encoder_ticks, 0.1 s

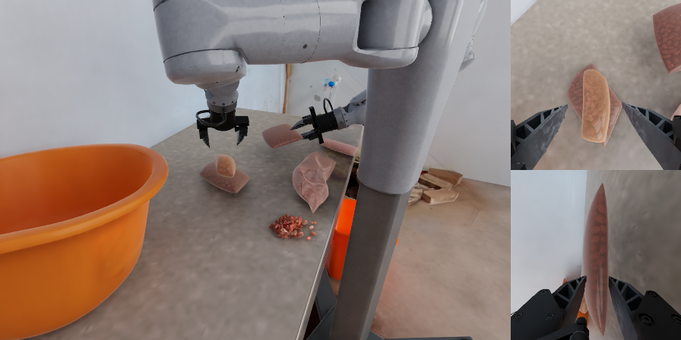R joints -81 -19 31 -110 140 -2 14, 387 -138 97, 69 63 -36, -27 -24 -93, 28. L joints 3 -24 17 -114 -98 47 18, 414 179 139, 33 -23 -91, -59 -81 -1, 82. Camera -205 701 486, 60 -64 -47, -73 -68 0
1128,1830,2405,802,3646,2025,2202,28,2078,1777,2239,751,933,2584,2253,82

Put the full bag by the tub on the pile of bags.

1128,1830,2405,802,3646,2025,2202,0,2091,1765,2243,762,944,2569,2248,83
